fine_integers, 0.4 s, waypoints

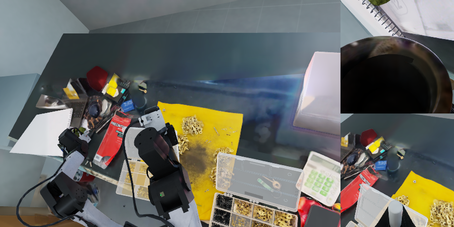R 428 167 346, 57 68 -46, 62 -72 -30, 5. L 259 769 89, -17 90 -40, -52 -43 -74, 71. Camera 322 -140 875, 25 43 -87, 30 -89 -35
42822,16744,34627,-21889,-5939,-11350,539,25903,76927,8879,-19744,4521,5245,7110

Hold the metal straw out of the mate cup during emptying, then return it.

42773,16710,34559,-21910,-5903,-11384,0,28031,70790,13401,-18923,3165,27,2995
